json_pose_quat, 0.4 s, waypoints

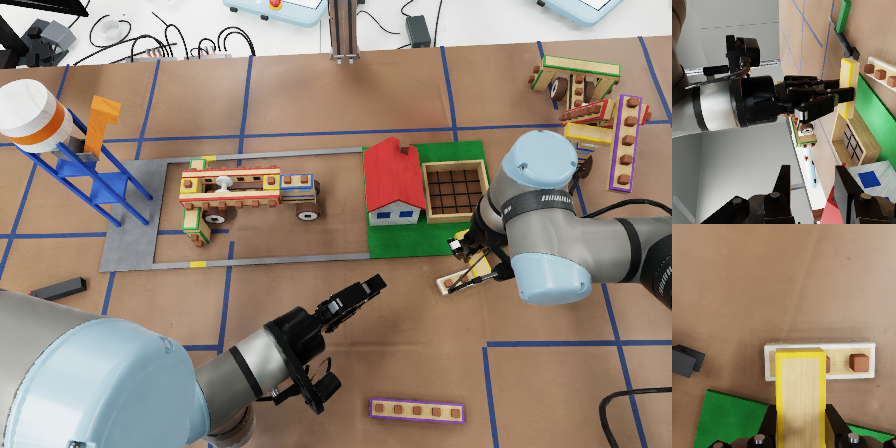R 466 -234 69, 0 2 -100, -30 95 2, 31. L 374 -45 185, 56 -80 -20, -3 22 -97, 32. Camera 192 -19 828, 41 5 -91, 0 -100 -5
{"right": {"position": [0.466, -0.234, 0.069], "rotation": [0.001, 0.153, -0.988, -0.009], "gripper": 0.031}, "left": {"position": [0.374, -0.045, 0.185], "rotation": [0.221, -0.194, 0.750, -0.593], "gripper": 0.032}}

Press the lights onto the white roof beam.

{"right": {"position": [0.467, -0.239, 0.062], "rotation": [0.002, 0.158, -0.987, -0.005], "gripper": 0.000}, "left": {"position": [0.374, -0.045, 0.186]}}
